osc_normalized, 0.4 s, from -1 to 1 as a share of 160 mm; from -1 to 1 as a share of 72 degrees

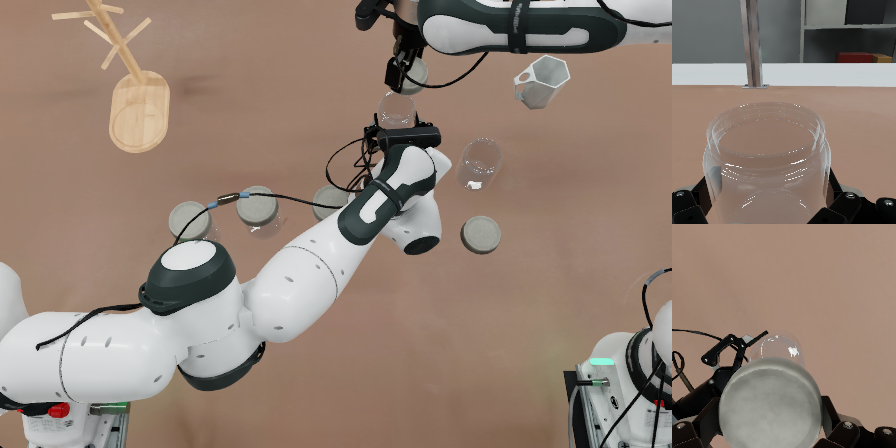R 538 -113 206, 0 0 -100, 86 -52 -1, 82. L 547 -106 49, 96 6 -26, 6 -100 0, 85. Camera -91 17 1042, 36 1 -93, -1 -100 -1

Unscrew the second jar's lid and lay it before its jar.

[-0.002, -0.001, -0.001, 0.001, 0.000, -0.002, 0.06, -0.003, -0.004, 0.006, 0.000, 0.000, 0.000, 0.00]
